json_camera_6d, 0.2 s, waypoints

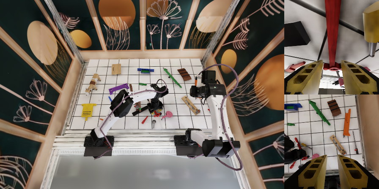R 333 -13 830, 5 3 100, 100 7 -5, 22. L 101 132 1003, 10 69 72, 93 -33 18, 38. Camera 951, -1 -51 -86
{"right": {"position": [0.333, -0.013, 0.830], "rotation": [0.067, -0.997, 0.024, 0.997, 0.066, -0.049], "gripper": 0.022}, "left": {"position": [0.101, 0.132, 1.003], "rotation": [-0.361, -0.644, 0.675, 0.927, -0.329, 0.182], "gripper": 0.038}}

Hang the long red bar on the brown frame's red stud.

{"right": {"position": [0.332, -0.014, 0.829], "rotation": [0.068, -0.997, 0.024, 0.997, 0.067, -0.050], "gripper": 0.022}, "left": {"position": [0.101, 0.131, 1.003], "rotation": [-0.358, -0.644, 0.676, 0.927, -0.330, 0.176], "gripper": 0.038}}
